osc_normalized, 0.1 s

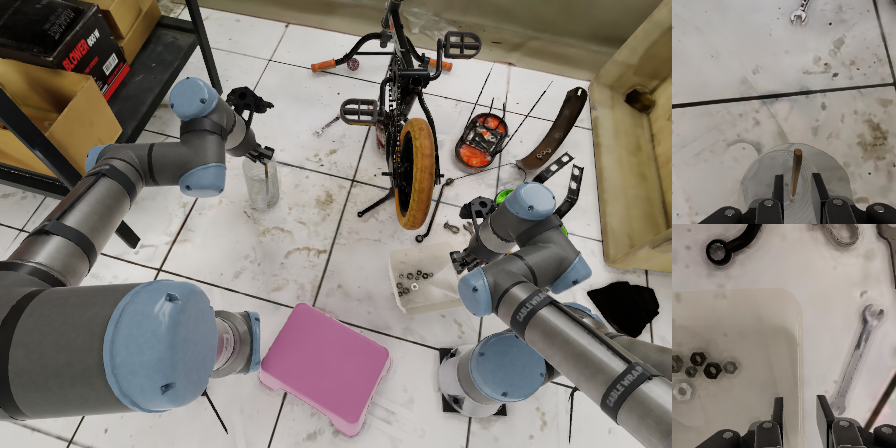R 250 -320 60, -3 10 -99, 23 -97 -10, 26. L 453 191 181, 31 -19 -93, -33 -94 8, 22. Camera -137 -13 978, 47 1 -88, 6 -100 2

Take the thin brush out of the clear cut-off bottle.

[-0.001, 0.001, -0.011, 0.000, 0.000, 0.000, 0.40, 0.003, -0.002, -0.010, 0.000, 0.000, 0.000, 0.51]
